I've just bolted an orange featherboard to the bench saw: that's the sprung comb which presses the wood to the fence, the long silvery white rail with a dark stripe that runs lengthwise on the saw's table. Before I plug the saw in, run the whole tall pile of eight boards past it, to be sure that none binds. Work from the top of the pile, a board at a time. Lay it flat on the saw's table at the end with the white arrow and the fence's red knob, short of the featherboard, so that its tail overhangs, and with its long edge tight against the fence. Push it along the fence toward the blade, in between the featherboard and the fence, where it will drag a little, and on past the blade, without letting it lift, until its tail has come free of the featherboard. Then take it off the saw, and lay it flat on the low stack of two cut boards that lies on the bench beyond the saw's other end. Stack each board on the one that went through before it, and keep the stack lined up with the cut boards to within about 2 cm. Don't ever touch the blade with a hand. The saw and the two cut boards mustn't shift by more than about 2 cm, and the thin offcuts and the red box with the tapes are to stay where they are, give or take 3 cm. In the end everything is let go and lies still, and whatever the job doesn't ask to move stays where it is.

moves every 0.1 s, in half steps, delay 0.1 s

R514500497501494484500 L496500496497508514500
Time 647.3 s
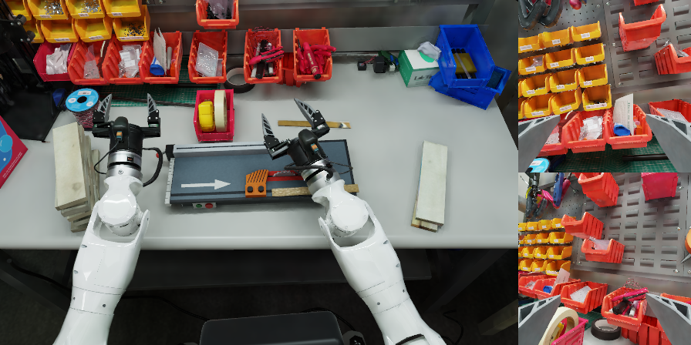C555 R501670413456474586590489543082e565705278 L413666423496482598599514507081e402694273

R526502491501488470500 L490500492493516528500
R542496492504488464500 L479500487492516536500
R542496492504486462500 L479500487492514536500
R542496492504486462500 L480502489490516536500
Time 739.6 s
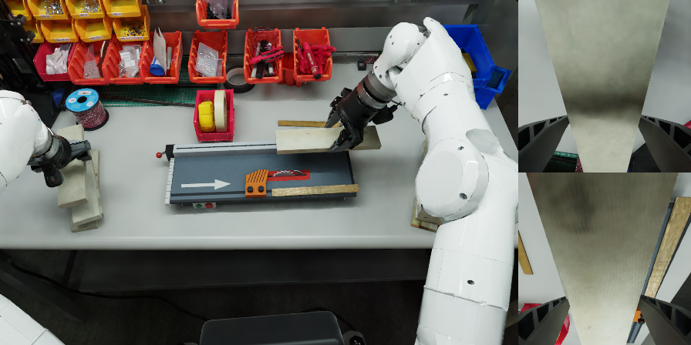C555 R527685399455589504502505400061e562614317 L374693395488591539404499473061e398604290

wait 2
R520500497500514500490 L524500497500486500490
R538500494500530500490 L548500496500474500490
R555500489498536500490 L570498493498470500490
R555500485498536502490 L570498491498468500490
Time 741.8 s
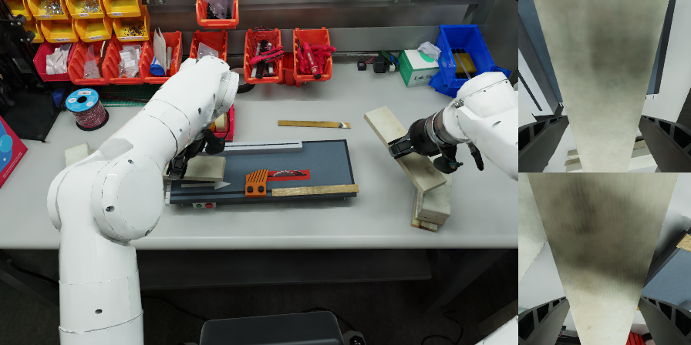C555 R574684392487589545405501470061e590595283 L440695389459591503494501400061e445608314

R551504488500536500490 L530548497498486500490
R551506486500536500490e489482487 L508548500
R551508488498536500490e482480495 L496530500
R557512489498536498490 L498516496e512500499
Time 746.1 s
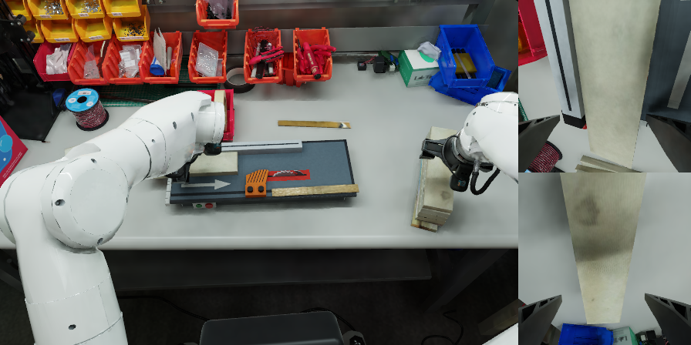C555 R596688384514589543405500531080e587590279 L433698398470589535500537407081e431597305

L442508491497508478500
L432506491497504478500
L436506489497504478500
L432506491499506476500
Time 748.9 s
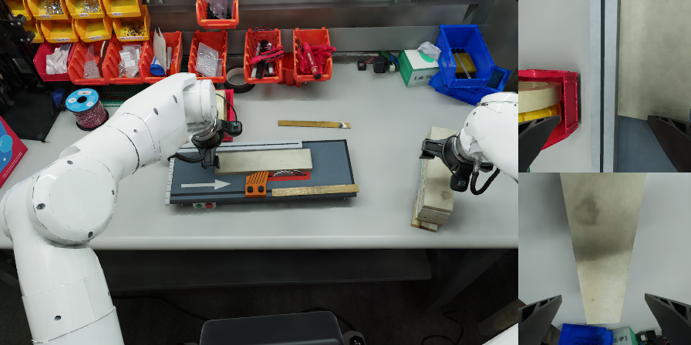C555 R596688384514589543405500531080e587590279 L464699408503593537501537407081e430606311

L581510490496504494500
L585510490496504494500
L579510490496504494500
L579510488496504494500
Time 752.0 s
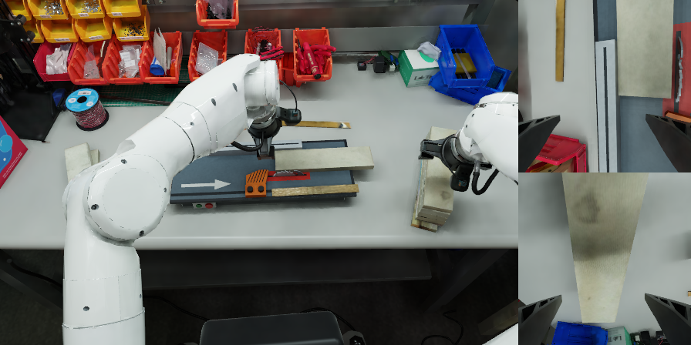C555 R593688385510589545402501520080e588591279 L492690406510593535495535407081e442607313

R456504508500468502500 L424496492502516510500
R466502506500476500500 L436496493500512508500
R468500509500476500500 L436496493500512510500
R464502508500472500500 L430496491501516512500
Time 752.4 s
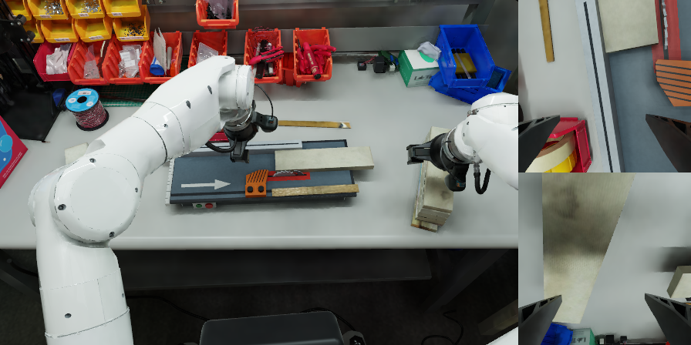C555 R585688386501589546400501499080e590593279 L479690404507594534482534408081e435604311

R468502509500476500500 L434496493502514510500
R466502508500476500500 L434494493502514508500e455494486
R464500508500472500500 L430496491502516510500e453494484
R468502507500474500500 L440496491500512508500
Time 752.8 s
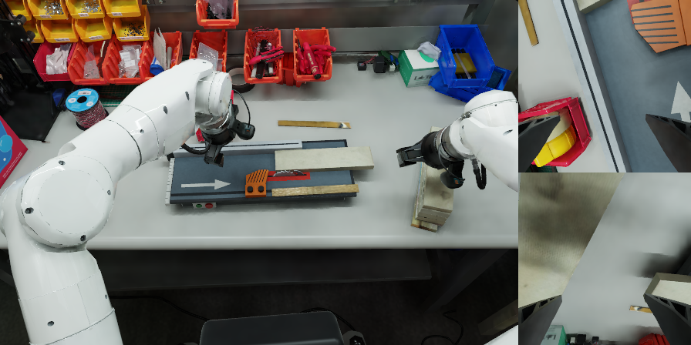C555 R578689388492589545402502479080e591595281 L465690402504594534469533411081e427602308

R468502509500476500500 L440496489500514508500
R463502510502472500500 L428496491502516510500
R468500509502476500500 L432496493502512510500
R468500509500476500500 L438496493502514508500
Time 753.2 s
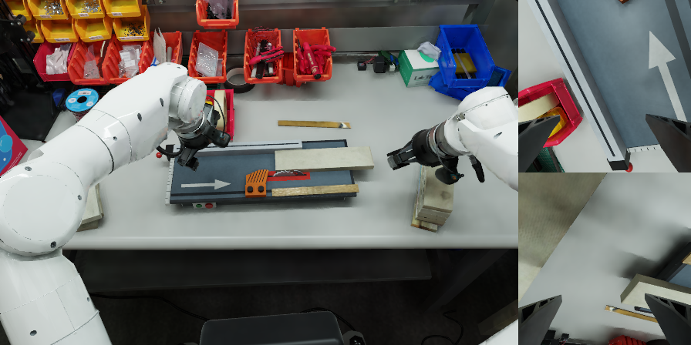C555 R571689389483589543409502459080e591597284 L451690400501594533455530416081e419600304

R463500510500470500500 L432496491502518510500
R467500511500474500500 L434496493500512508500
R470502509500476498500 L436496493500512508500e463504482
R463500510502472498500 L428498493502516510500e459506480
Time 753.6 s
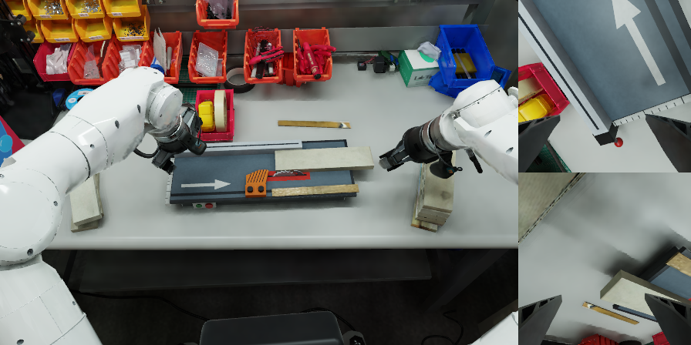C555 R565689391476589540417502444080e589597287 L439690398498594533445526421081e414600301

R466500508500474498500 L440498491502514508500
R468502509500474498500 L440498491502514508500
R463502510500472498500 L432498491502516510500
R468502509500476500500 L436500491502512508500
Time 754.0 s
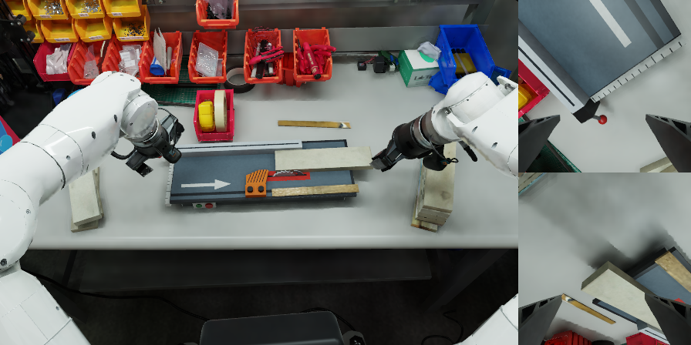C555 R558690392469589534430503429080e586598292 L426691396495594533434522428081e408601297

R467500511502474498500 L440500491502514508500
R465502510502472498500 L432500491500516510500
R466502508500476498500 L436500491500512508500
R468502509500474498500 L436500495502514508500e467514478
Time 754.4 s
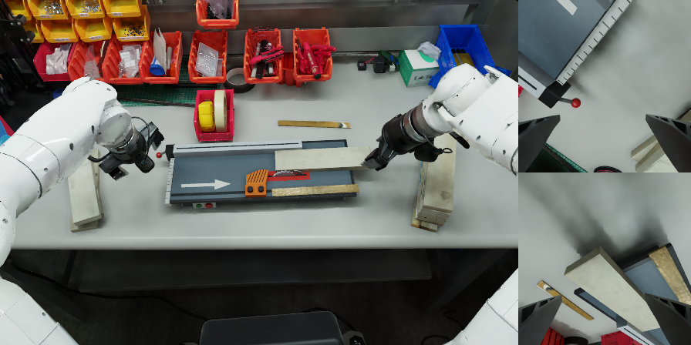C555 R551690394463589528446504416080e581601299 L412692394492594534424516437081e402602293

R463500510500470500500 L430500493502516510500e463516476
R467502511500476500500 L442502491502512506500
R467504511500476498500 L442502491502514508500
R462502508502470498500 L434504491502516510500
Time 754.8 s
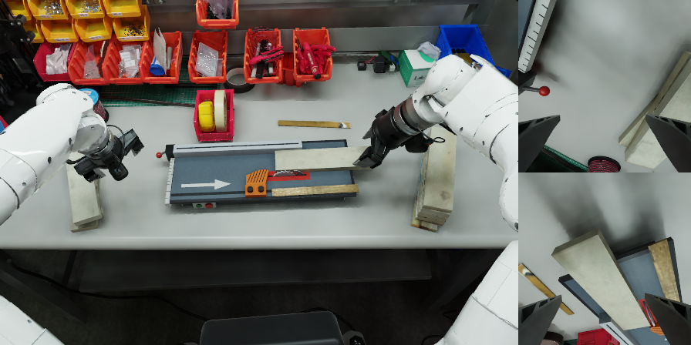C555 R545690395459589521461504408080e577603304 L401693392490593535417511445081e397604289

R465502510502474498500 L440504491502512508500
R467502511500476498500 L440502491502512506500
R466502508500474498500 L440500493502514508500
R468502509500478500500 L442502493500512506500
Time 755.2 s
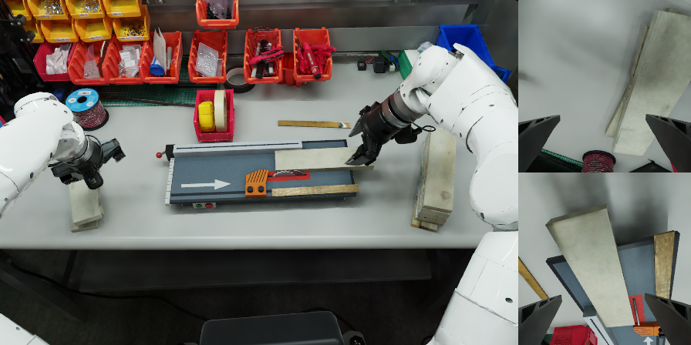C555 R539690396456589513480504402080e572607310 L389694390487592536411505455081e393606286

R478502507500484500500 L464500496500508504500
R482502507502486500500 L468500499502504504500
R480500505502486498500 L472502497502506504500
R480500505500488498500 L474502497500506502500
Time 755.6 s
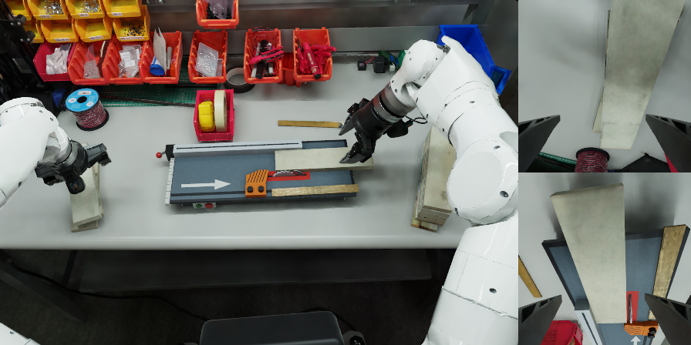C555 R535690397455589509491505401080e568611314 L382695389486592537408502460081e390608284

R482500505500490500500 L478498497
R486502503500492500500 L480500499502502502500
R486500503500492500500 L482502499
R484498503500492500500 L486500497502504502500
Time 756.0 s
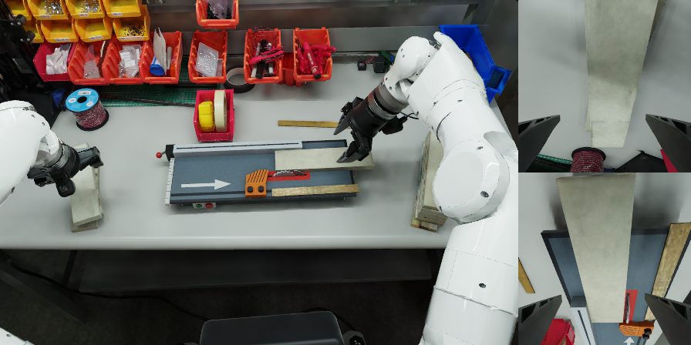C555 R533691398455589506497505400080e565614317 L378695389486592537407501463081e389609283

R484500503500492500500 L484498497
R486500501500494502500 L488498499500502500500
R490500502 L494498502
R494500502
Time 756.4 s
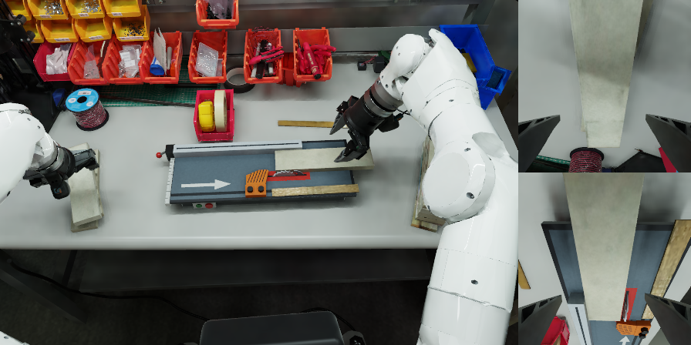C555 R532691398455589504500505400080e564616318 L376695388486592538407500464081e388609282

R494498502
R492498500
R492498500
R496498500
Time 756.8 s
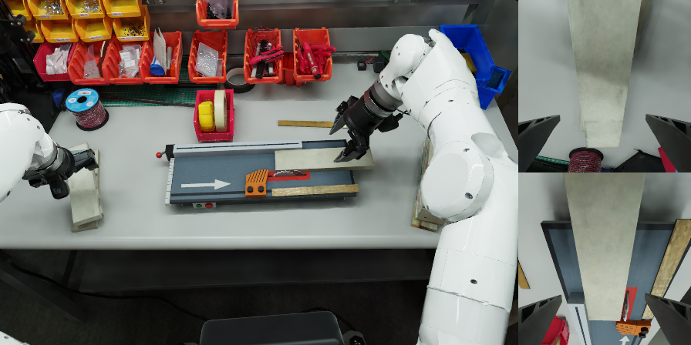C555 R531691398455589504501504400080e563617318 L376695388486592538407500465081e388610282

hold
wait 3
R492518502 L498516506
R486534501 L495534514
R482552495 L495550516500502502500
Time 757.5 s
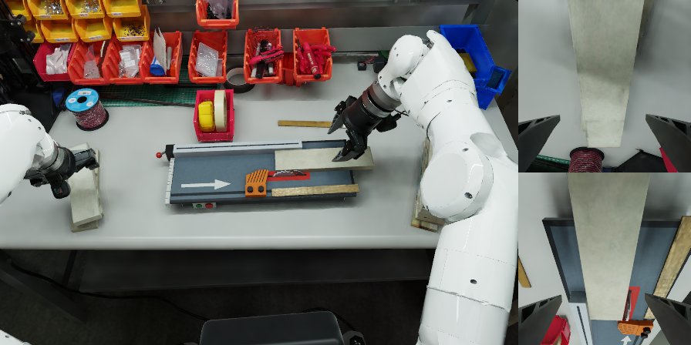C555 R530693399454589505500505400080e563617319 L376698390486591538406501465081e388611284

R482560495500498498500 L495556516
R490552496 L498548506
R498538494 L498536500
R504524498 L500520500
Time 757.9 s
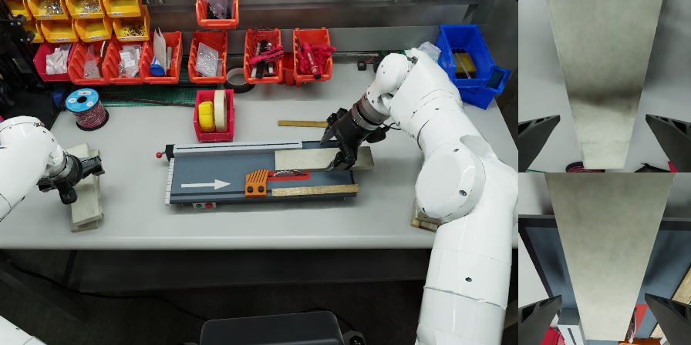C555 R527702399454589505501506400080e562619320 L375707392486591539406500465081e389614287

R504516496 L500512500
R506510498500500500460 L500504500500500500460
R506506498500500500460 L500500500500500500460
R506504498498502498460 L500498502500500500460
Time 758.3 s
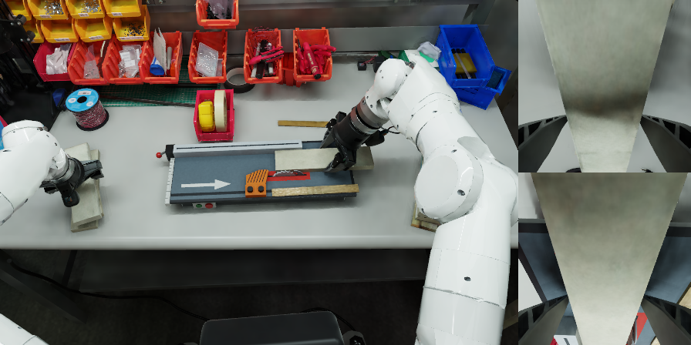C555 R527704399454589504502506400061e562620320 L375709392486591538406500465060e389615288

R506504500498502498460 L500500502500500500460
R506504500500500498460 L500500500500500500460
R506504500500500500460 L502498500500502500460
R506504500
